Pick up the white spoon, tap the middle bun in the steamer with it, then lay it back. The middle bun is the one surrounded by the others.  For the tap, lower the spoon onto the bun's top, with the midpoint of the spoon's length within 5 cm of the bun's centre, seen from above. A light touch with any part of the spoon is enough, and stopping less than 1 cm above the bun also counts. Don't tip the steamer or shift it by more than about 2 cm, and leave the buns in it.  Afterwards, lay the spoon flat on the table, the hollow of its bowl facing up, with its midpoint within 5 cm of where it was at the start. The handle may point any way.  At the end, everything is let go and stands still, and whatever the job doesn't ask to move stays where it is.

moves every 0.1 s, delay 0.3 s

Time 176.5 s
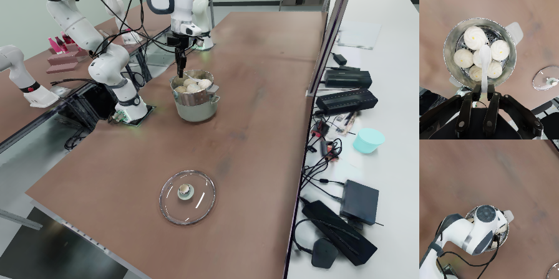C549 R446617465476596486534495406015e349516483

R482503505506498499490
R483503506505498499490
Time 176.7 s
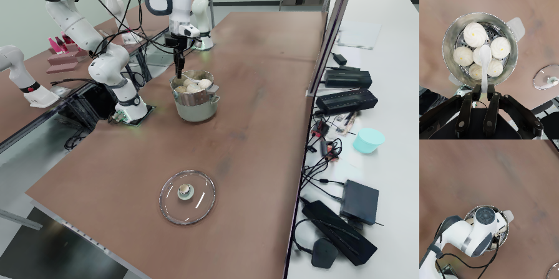C549 R445618464475596486534496406015e347516483

R486502506505498498490
R489501507505498498490
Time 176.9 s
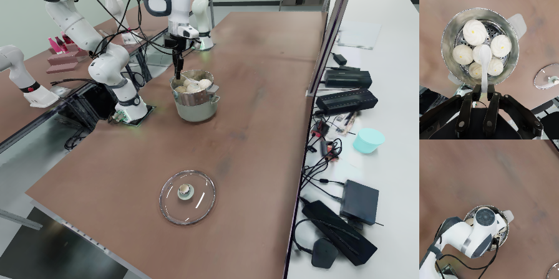C549 R443619464475596486534496406015e347517484

R491500507505498498490
R492500507506498498490
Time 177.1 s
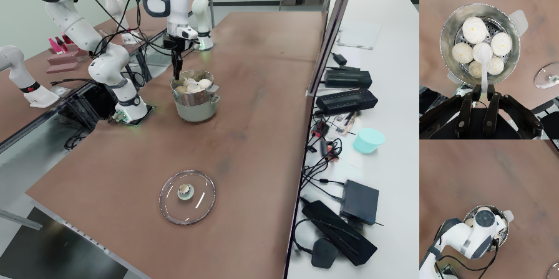C549 R442619464474596486534496406015e346517484

R493500507506498498490
R493500507506498498490
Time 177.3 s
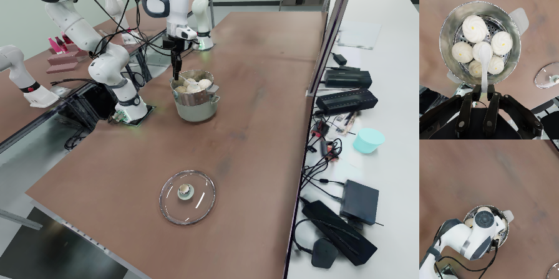C549 R441619464474596486534496406015e345517484

R494500506505498499490
R495499505503499499490
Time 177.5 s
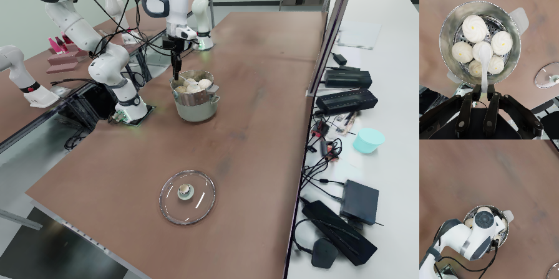C549 R441619464475596487535496406015e345517484

R497499504
R499500502
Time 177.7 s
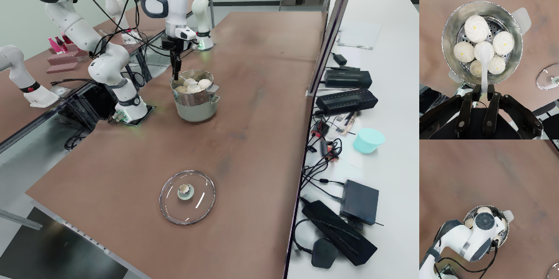C549 R440619465475596489535499406015e343517485

hold
R502501501
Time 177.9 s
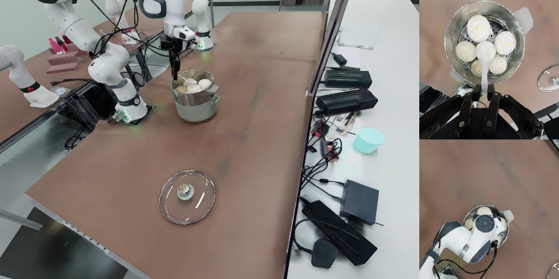C549 R439619465476597490536500407015e342518485

R502501501
R502501500
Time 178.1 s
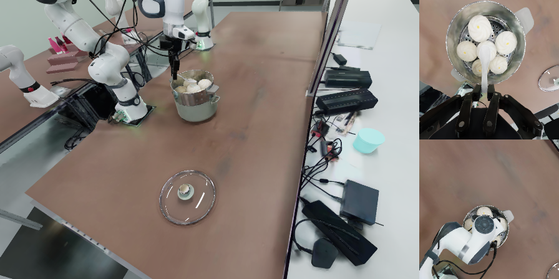C549 R439619465476597491536500407015e341518485

R502501500
R502501500
R502501500
R502501500
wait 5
R501498500
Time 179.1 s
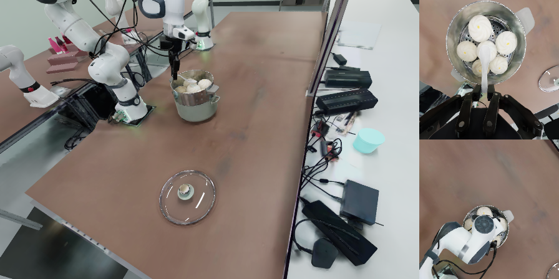C549 R439619465476597491536500407015e342518485

R501498500
hold
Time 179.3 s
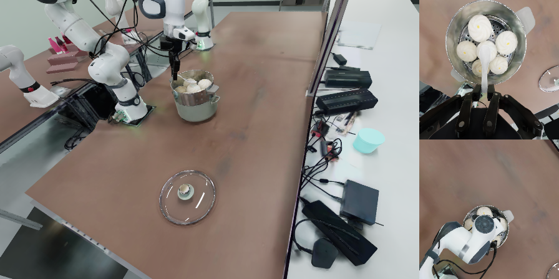C549 R439620465476597491536500407015e342518485

hold
hold
